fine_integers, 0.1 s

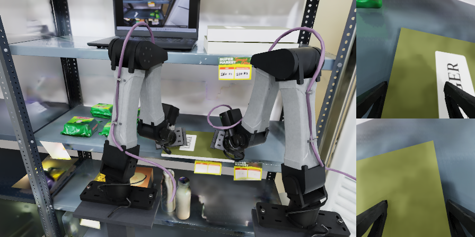R 347 -60 22, 80 14 -59, -2 -97 -25, 71. L 349 143 22, 81 -9 -58, 6 -97 23, 70. Camera -458 0 498, 90 14 -42, 16 -99 2
34725,-5979,2233,-26127,1882,-12991,7079,34859,14325,2185,26324,2425,13308,6957

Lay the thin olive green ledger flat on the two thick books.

32962,-5986,2147,-26053,1907,-12631,7018,32867,12800,1711,26118,1598,12515,6956
